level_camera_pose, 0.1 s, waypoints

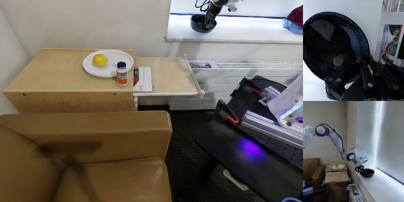R 381 349 1038, -2 95 31, 7 31 -95, 10. Camera 503, 4 71 70, 100 -6 0
R595587510498595531507531405010

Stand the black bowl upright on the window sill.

R595590511499596527508527404044
